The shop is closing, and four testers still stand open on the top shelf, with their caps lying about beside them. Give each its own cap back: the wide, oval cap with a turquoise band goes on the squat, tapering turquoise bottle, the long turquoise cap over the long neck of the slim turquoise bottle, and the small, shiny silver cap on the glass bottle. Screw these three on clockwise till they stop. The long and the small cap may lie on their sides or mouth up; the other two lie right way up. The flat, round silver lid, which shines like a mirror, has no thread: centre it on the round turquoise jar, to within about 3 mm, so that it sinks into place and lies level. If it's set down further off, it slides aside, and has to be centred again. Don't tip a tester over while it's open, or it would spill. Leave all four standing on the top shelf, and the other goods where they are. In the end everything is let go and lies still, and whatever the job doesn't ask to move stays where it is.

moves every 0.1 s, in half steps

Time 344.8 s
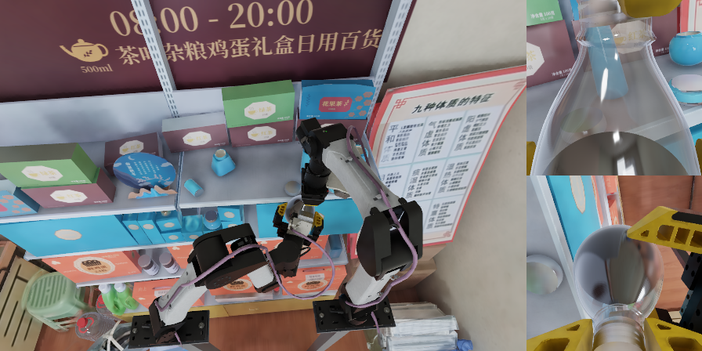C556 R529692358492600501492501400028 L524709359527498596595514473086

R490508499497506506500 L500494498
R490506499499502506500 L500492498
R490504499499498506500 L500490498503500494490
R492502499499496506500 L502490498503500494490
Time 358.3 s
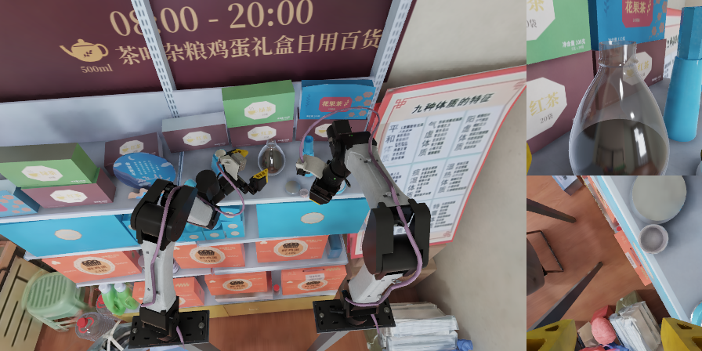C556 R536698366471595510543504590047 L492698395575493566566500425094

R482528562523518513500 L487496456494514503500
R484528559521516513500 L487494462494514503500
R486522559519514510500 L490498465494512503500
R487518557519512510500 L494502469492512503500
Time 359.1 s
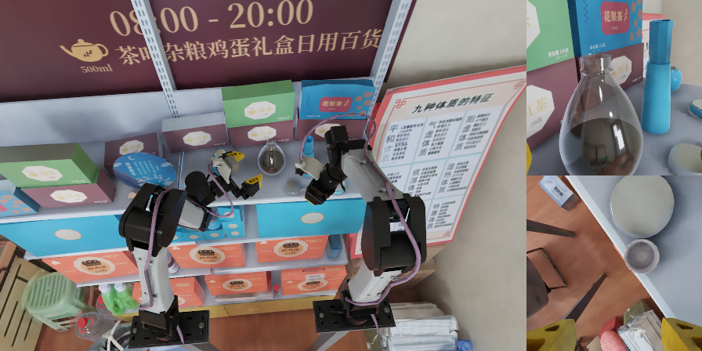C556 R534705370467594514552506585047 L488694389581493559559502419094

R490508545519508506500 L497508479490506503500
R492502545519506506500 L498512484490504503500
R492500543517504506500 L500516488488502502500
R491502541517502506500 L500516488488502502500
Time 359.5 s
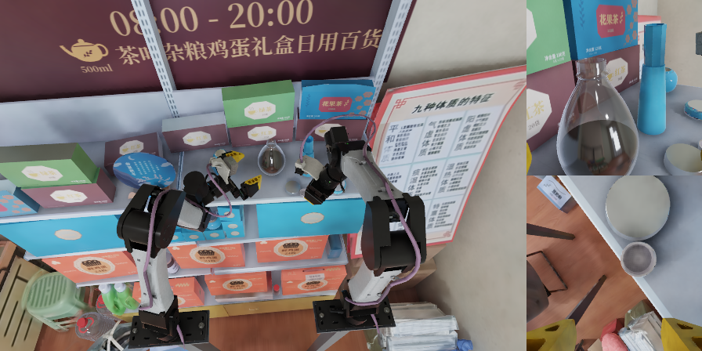C556 R534706370467593515554506584047 L488693387582493557557502418094

R491500539517502506500 L500516488488500502500
R493498537518502504500 L499514490490500501500
R496496534516502504500 L499510496494500501500
R496496528514502504500 L500508498
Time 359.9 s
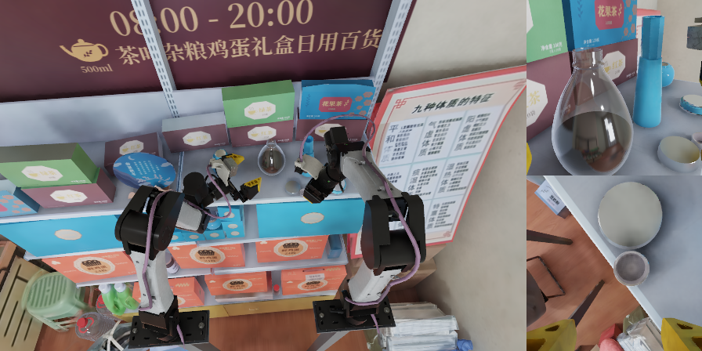C556 R533707373466592518554504584047 L488695386582496557557500418094

R497496522510500501500 L500504500
R498498514506500501500
R501498508
R501498504
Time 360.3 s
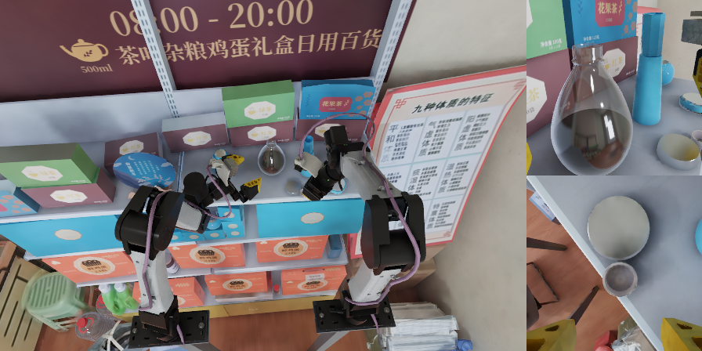C556 R533706375465591521554501584047 L488695386582496557557499418094

hold
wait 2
R489518505
R481532508
R475542509
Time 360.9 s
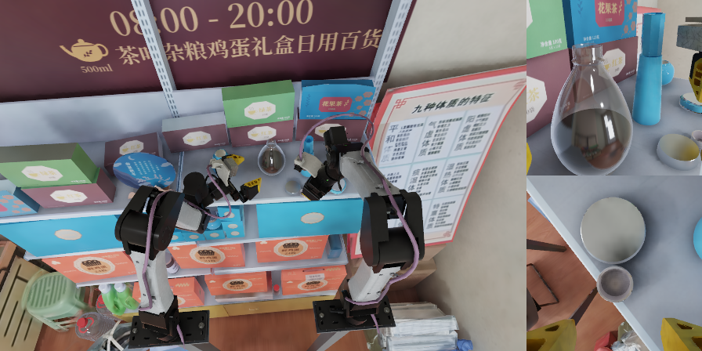C556 R532709376465591521555502584047 L488695386582496557557499418094

R475542507
R477534509
R483526510
R489520509
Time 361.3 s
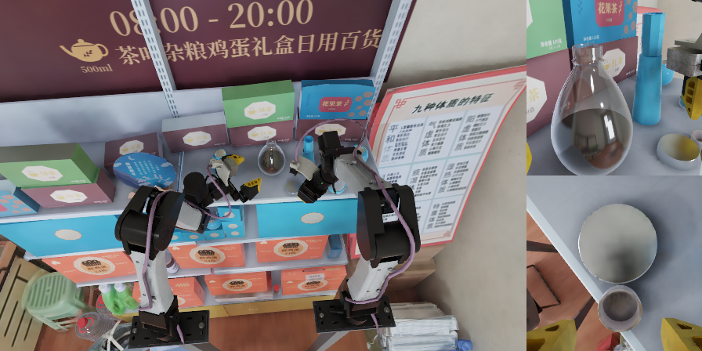C556 R529714377464591521555503584047 L488695386582496557557499418094

R491518507
R493518507
R493520505
R493522505
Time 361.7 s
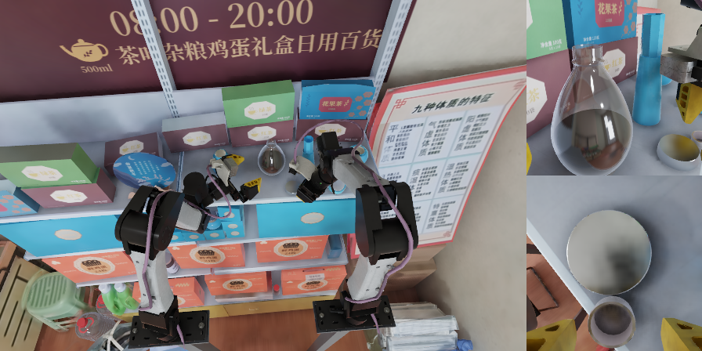C556 R529716379464591522555502583047 L488695386582496557557499418094

R494520503
R494514501
R494508497
R495506495
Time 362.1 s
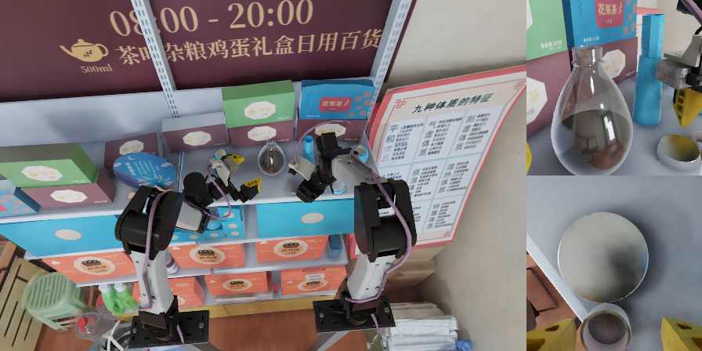C556 R529717380464591522555502583047 L488695386582496557557499418094

R495506495
R495506495
R497506496
R500504498
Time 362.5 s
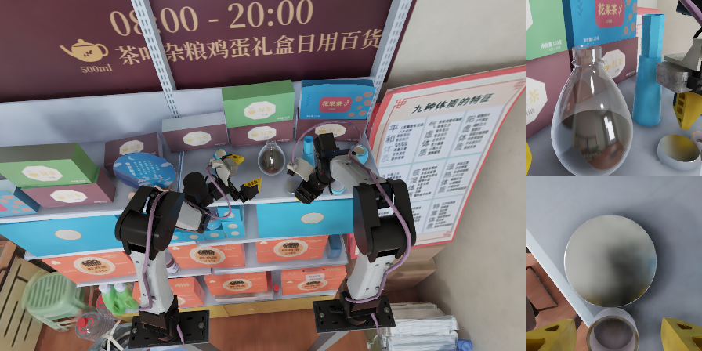C556 R528718379464591521554502584047 L488695386582496557557499418094

hold
hold
hold
hold
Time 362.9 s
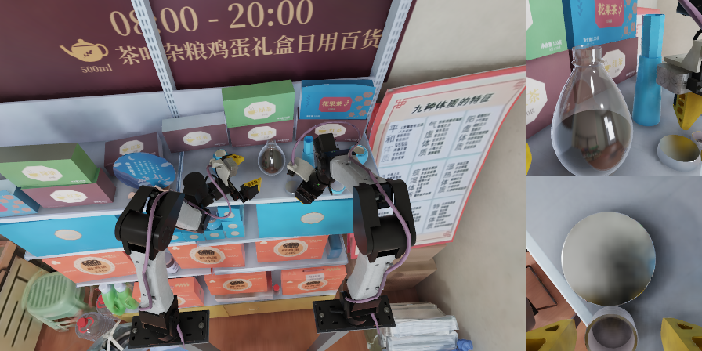C556 R528718379465591521555501584047 L488695386582496557557499418094

hold
R500500500500500500460 L493490473498516502460
R500500500500500500460 L485478446498530504460
R500500500500500500474 L477466425498544504473
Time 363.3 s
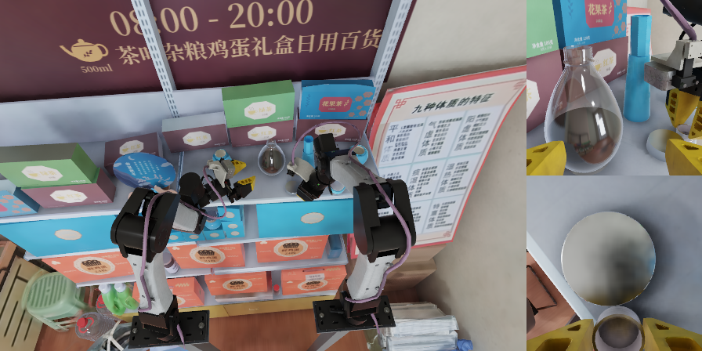C556 R528718379465591521555501584027 L486694383585497553553499415055

R500498500500500500474 L477460412498550504493
R498468498502500502474 L483470409496554503500
R496438498503502504490 L486482407491556505500
R496432499503502504490 L493492429489544505500
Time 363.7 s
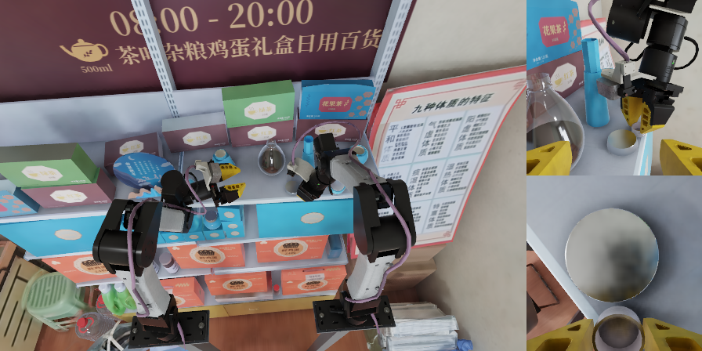C556 R528717378465592520555502583027 L481686371595496530531503405048

R480416497516508516490 L490488424489546505500
R465414491525514527490 L486482418490548503500
R452420482527516540490 L486488436490538503500
R446428483528518546490 L493494459492524501500
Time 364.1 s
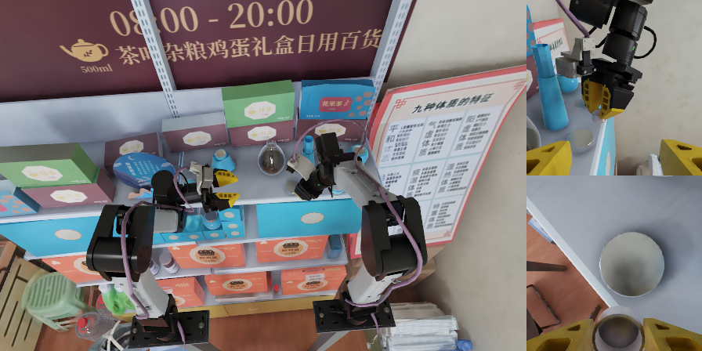C556 R525708375458586530560501580027 L479683361599497511511500401048

R443434491530516552490 L499498478494512501500
R440434496529514554490 L499498490496506501500
R437426500531510558490
R435418502531508560490
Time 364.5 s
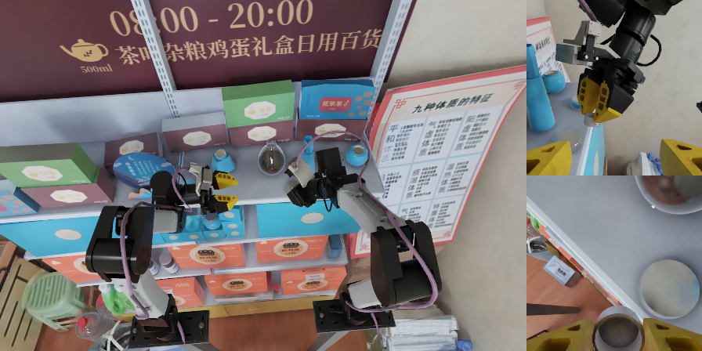C556 R519705371446574540565507575027 L479683359600498507507499400048

R436414500530504562490
R434412498530502562490 L499502504
R436410496528496562490
R437406492528494562490
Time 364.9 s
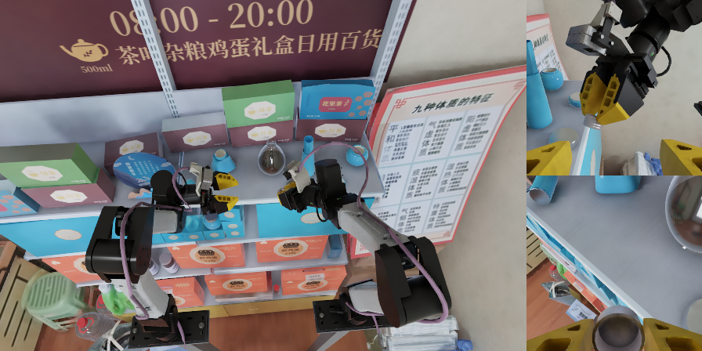C556 R509699368429551548564520574027 L479683358600498506506497400048

R437402492528490564490 L499496504
R437400488526486564490 L500496502
R441398488527482560490 L500496502
R449402489525482554490 L500496502
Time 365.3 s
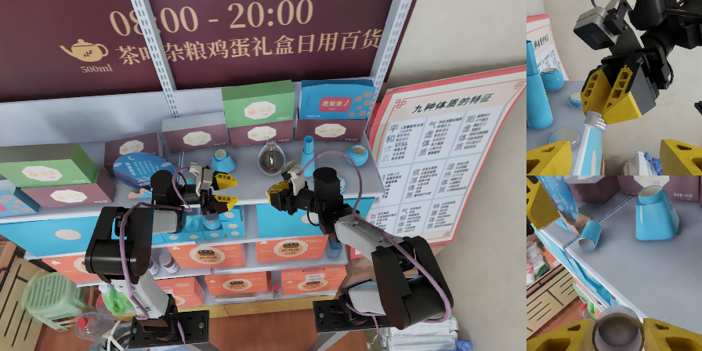C556 R500692365416528546553531579027 L479683358600498507506497400048

R457416488522482545490
R473432491518488533490
R479438491517488526490
R481444492515488522490
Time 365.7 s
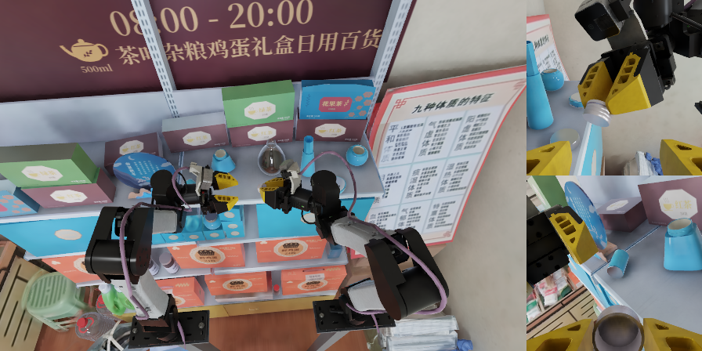C556 R496687364411514542545535582027 L479683359600498507507498400048

R481454492514488520490
R483460490512490518490
R483462488512490518490
R485462488512490518490
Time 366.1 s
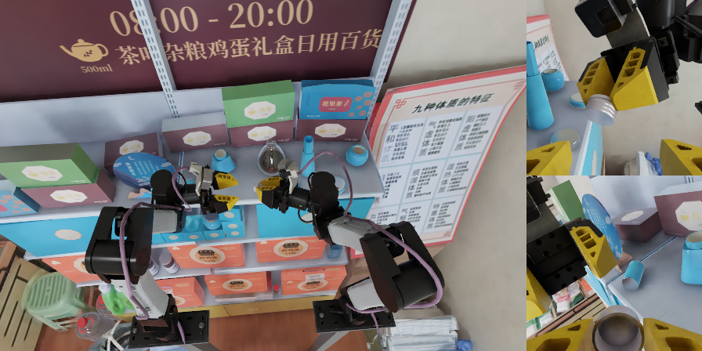C556 R493684362408506538537537585027 L479683359600498507507498400048

R485464490512490518490
R491466493468494530490
R497470496424496543490
R501472496389498552490
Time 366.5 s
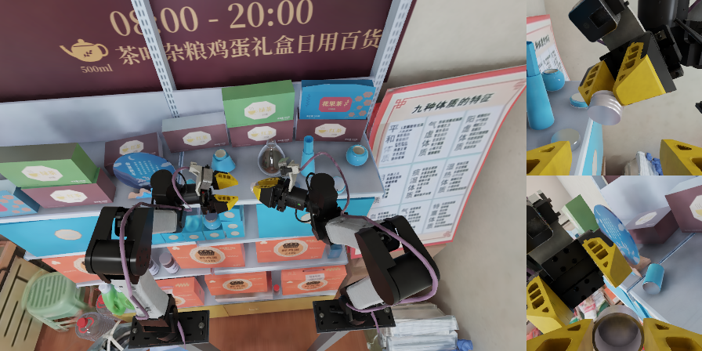C556 R492682362406501535529559575027 L479683359600498507507498400048

R500478498368498556490
R500482498357498558490
R500482498353498560490
R502482500393498545490
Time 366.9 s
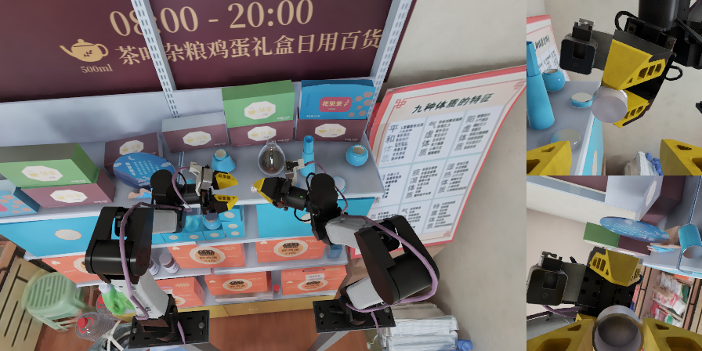C556 R492681362406501535511596525027 L479683359600498507507498400048

R500482500438500528490
R500482500474500515490
R502482500493500509490
R502482500501500506490
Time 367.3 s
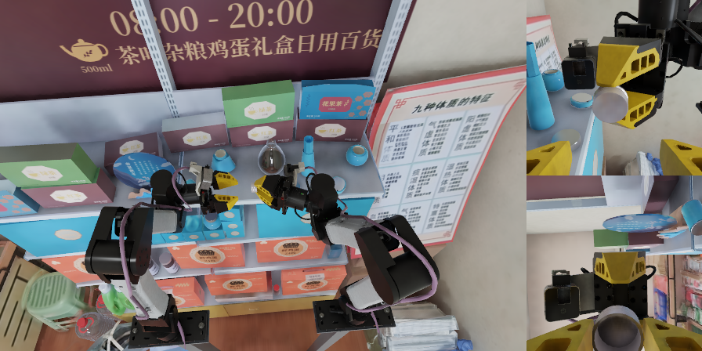C556 R492682362406501535500600497027 L479683359600498507507498400048

R502482500505500505490
R502482500508500503490
R502484500508500503490
R502486500506500501490
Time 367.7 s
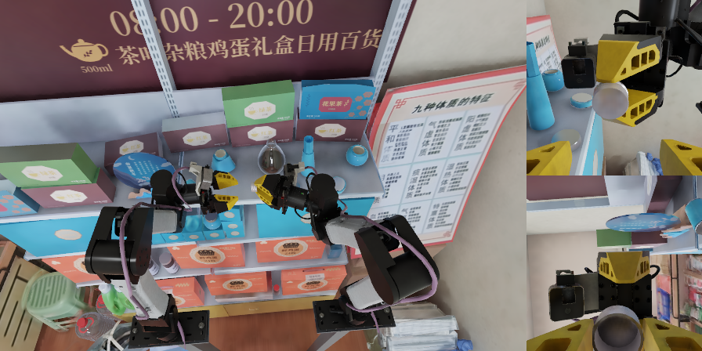C556 R492681362406500535499600496027 L479683359600498507507498400048

R502488500
R500490500
R500492500
R500496502
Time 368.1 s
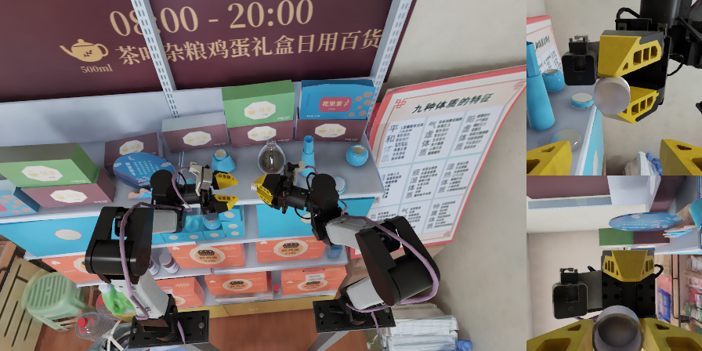C556 R492680361406499535498600498027 L479683359600498507507498400048

hold
hold
hold
L518494504500500500505
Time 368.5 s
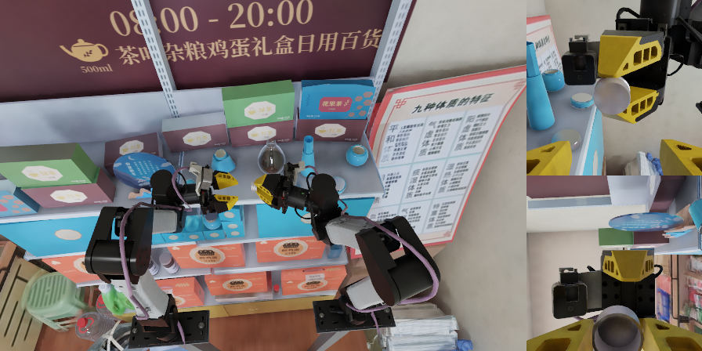C556 R492680361406499535498600498027 L479683359600498507507498400049

L531488508500500500505
L537486509
L542494505
L536502505
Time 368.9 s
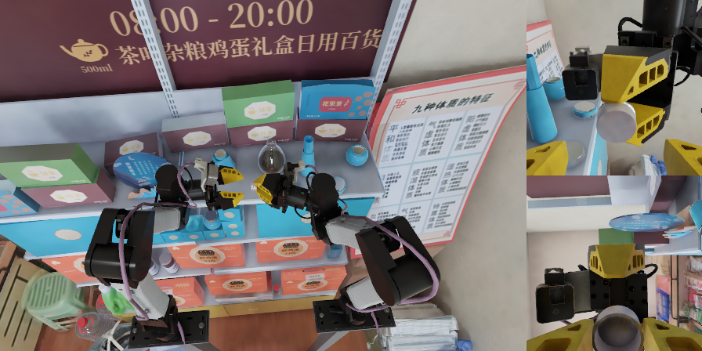C556 R492680362406499535499600498027 L484680360600498507507500400053

L532506504494500501500
L524506503
L522506501
L522506499
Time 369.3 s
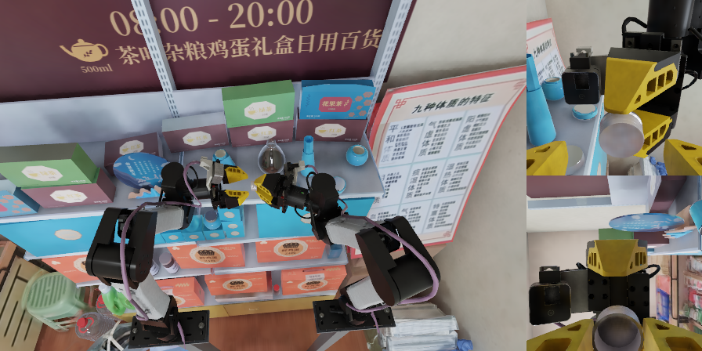C556 R492679362406499535499600498027 L487680361600498508508499400053

L525506497
L527506495
L521506497
L514506498
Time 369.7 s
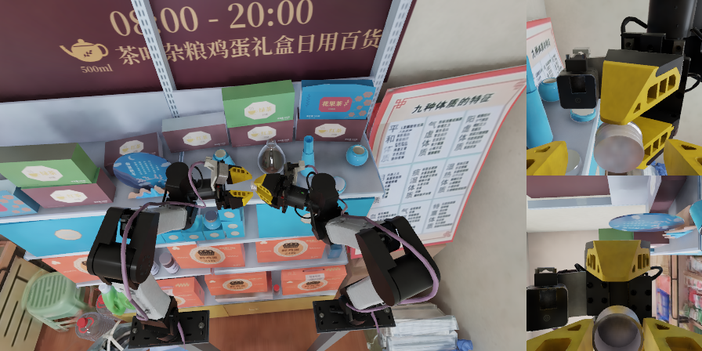C556 R492679362406499535499600498027 L489680361600498508508498400053

L510506497
L508506497
L508506497
L509506495
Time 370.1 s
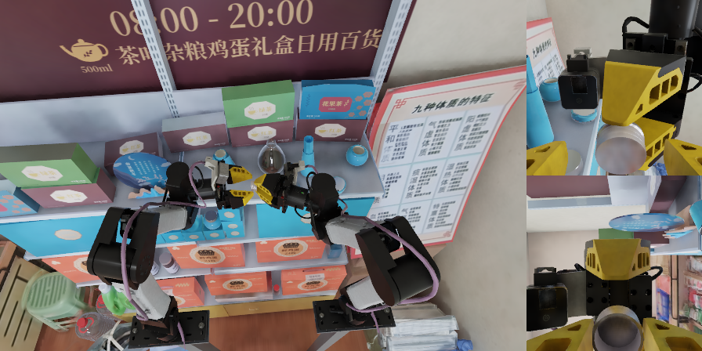C556 R492679362406499535499600498027 L490680361600498508508498400053

L506506497
L504506499
L502504500
hold
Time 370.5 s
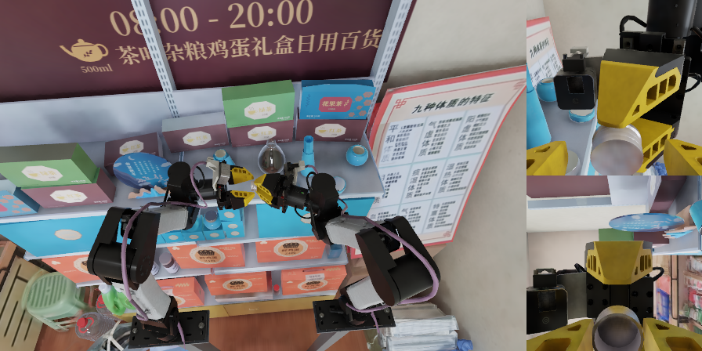C556 R492679362406499535499600498027 L490680361600499507507498400053

hold
hold
hold
L500502500498500500460
L500504500498500500460
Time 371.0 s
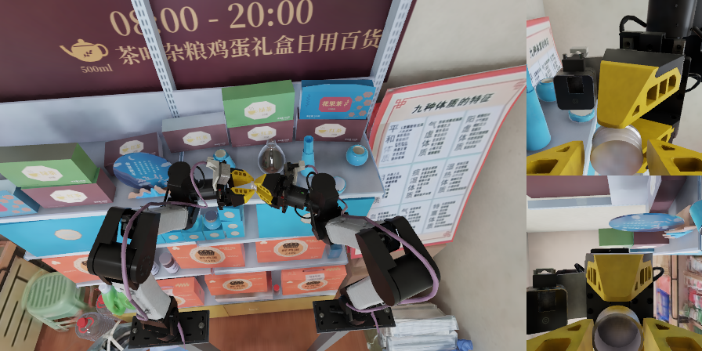C556 R492679362406499535499600498027 L491680361600499507507498400034

L500502500498500500466
L500502500500500500474
L500502500500500500474
L500502500500500500474
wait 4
R500498498500500502522 L470498496496496499490
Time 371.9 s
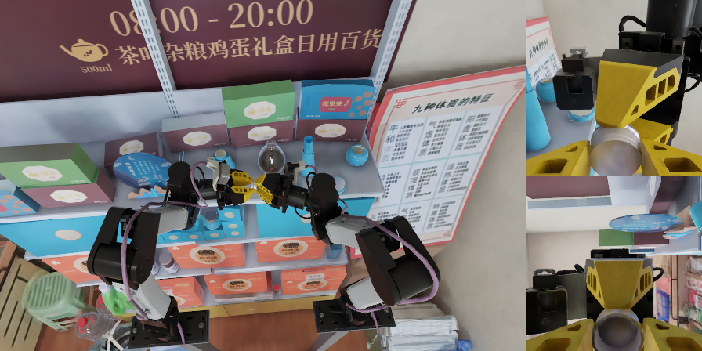C556 R492680362406499535499600498028 L491680361600499507507498400027

R500498498500500502522 L440496492490494501490
R500498500500500500519 L441496490490494501490
R531502506506504499500 L452482482482490502490
R559504510513506496500 L472470470471488502490
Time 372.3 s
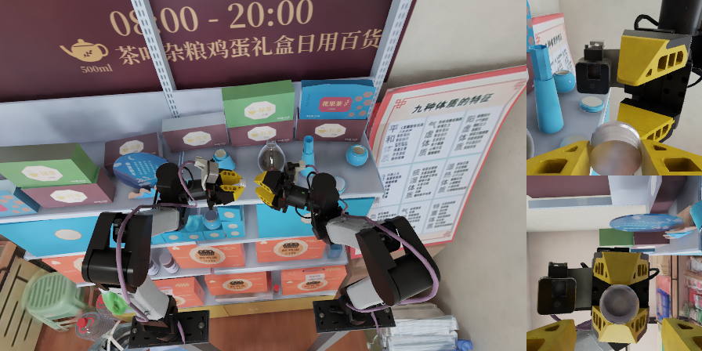C556 R492679362406499535498600499047 L483680362599499513513494401027

R560506508513506496500 L482476469471488502490
R542512503523510491540 L483480476465482506490
R522518503532512486540 L482492484455476508490
R515524510541518481527 L480490483448470512490
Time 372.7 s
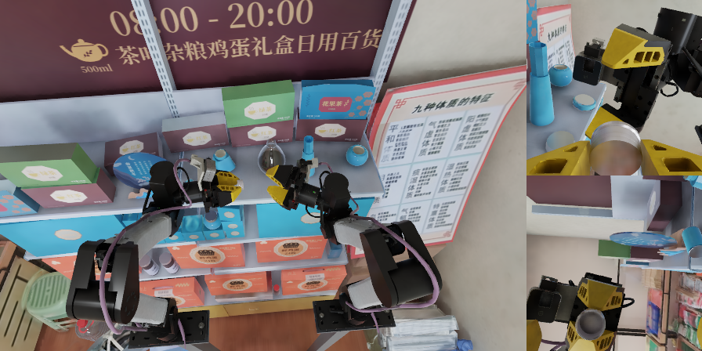C556 R500679365409498540502599510088 L482674357598504521521479404027

R514524516545524478508 L480484483448468516490
R515528524545530476500 L480480485449468520490
R517532528546532474500 L480484483449468522490
R513534528544532471500 L481492477446468525490
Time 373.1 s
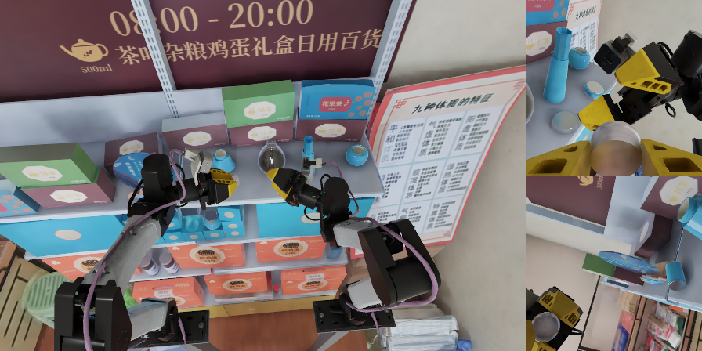C556 R502681367413496549513595529094 L479668357593515533536465414027

R513534528544532469500 L483496472446470527490
R515530526544532469500 L482494467448470530490
R517530526542532467500 L480494465452470532490
R517530526541534467500 L479494463453470534490
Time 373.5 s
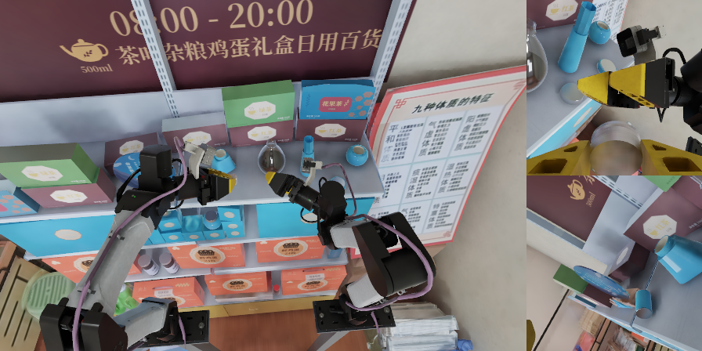C556 R503683371420496560530584546094 L478664355585535540553453429027

R515530526541534465500 L477492461455470537490
R515532526539534463500 L473490460457470539490
R519532527537534462500 L471496462456470543490
R519530527535534460500 L470502464456470545490
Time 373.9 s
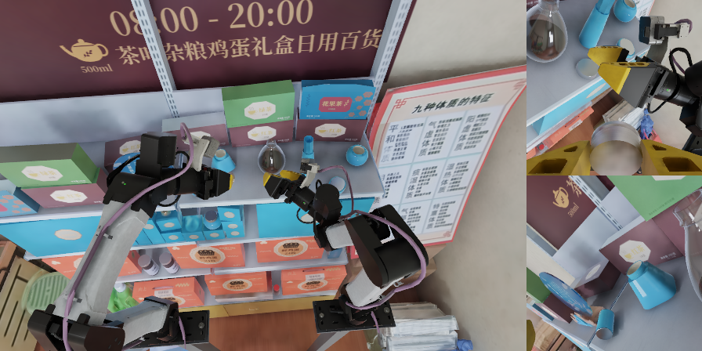C556 R504686376430495571551565556094 L477657351569558543571455445027

R519530525535536460500 L469504462456470547490
R519532525534536458500 L465502459459472549490
R521530525532536458500 L461500459463472552490
R523530525530536455500 L457498456467472554490
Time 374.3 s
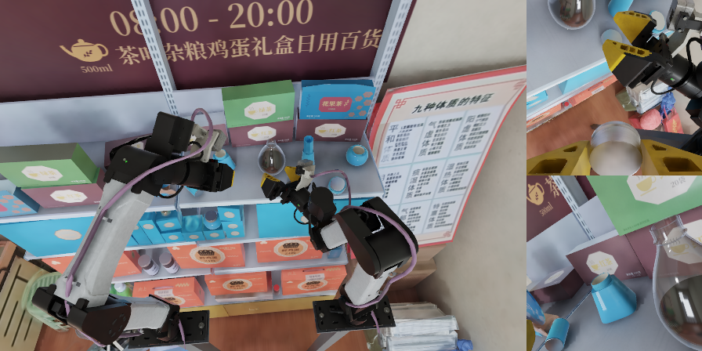C556 R506689380440495580570545556094 L476653349550577539585466459027

R521524523529534459500 L455500456469474553490
R518520516522526467500 L457506460474478543490
R516518518520526468500 L460512467466452516490
R514512516518524470500 L465516471463430493490
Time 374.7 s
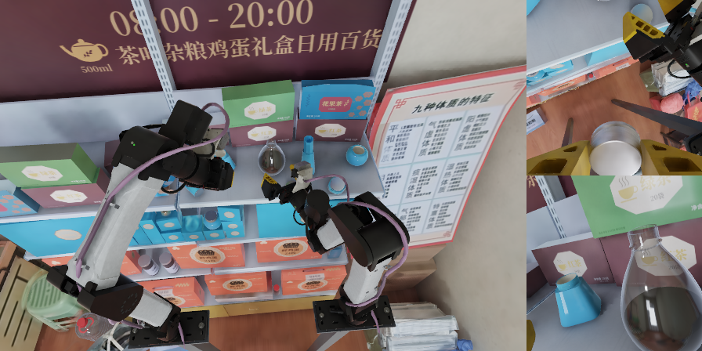C556 R508692382449494586582526551094 L474652346532588535594476475027

R510514517518522470500 L473510476462416479490
R512516518516522470500 L482504484465410471490
R512516518516524470500 L486502486466406467490
R512518516514524470500 L488502486464402465490
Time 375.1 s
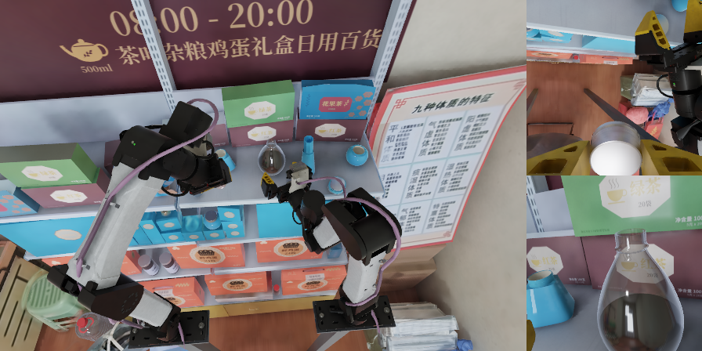C556 R509693385455494589588512545094 L473652345529589534593465513027

R511514511511518477500 L488502486471424474490
R509510507506514485500 L488500486468408468490
R508508503503508492500 L488500486461388461490
R504508502501506494500 L488500486454368452490
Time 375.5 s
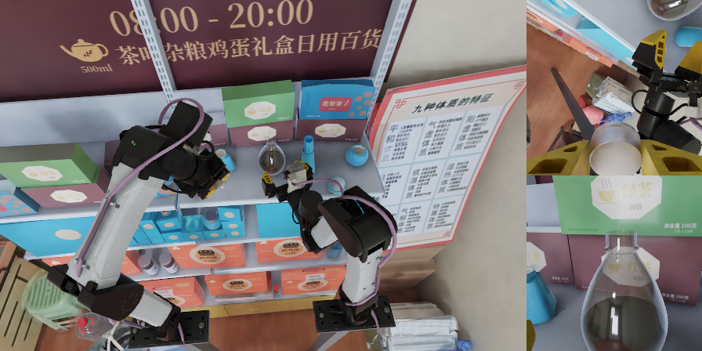C556 R510693386461493592592502540094 L473652345529590534571456555027

R502510500 L488502486450356447490
R500512500 L488500486463392461490
R500512500 L488502486475432477490
R500508500 L488502486485464490490
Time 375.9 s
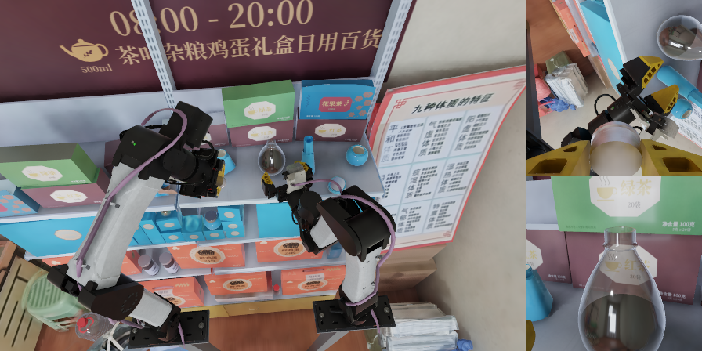C556 R510694386462493592592500538094 L473652345529590534520460590027

L488502486491480495490
L488502486494488499490
L488502486494494501490
L488502486
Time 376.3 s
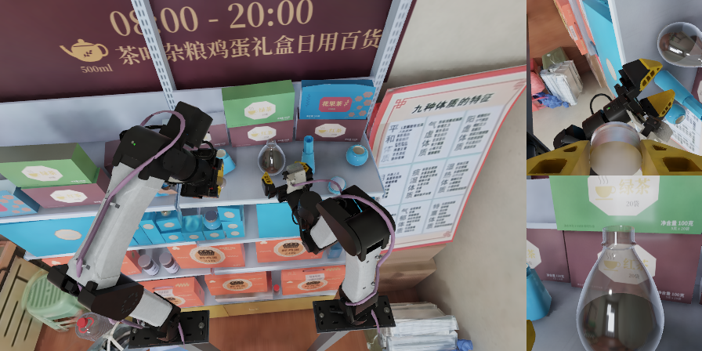C556 R510694386462493592593500538094 L473652345529590533513462591027

L490500487
L493498491
L497496494
L499496496
